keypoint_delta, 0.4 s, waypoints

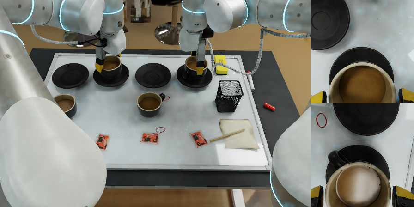R 181 746 834, 0 100 0, -13 0 99, 97. L -185 745 833, -1 100 0, -65 0 -76, 97. Camera 831, 1 77 64, 100 -1 0

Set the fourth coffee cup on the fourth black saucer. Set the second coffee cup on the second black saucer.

R502514502494499541506499459 L502514498526499530473499468
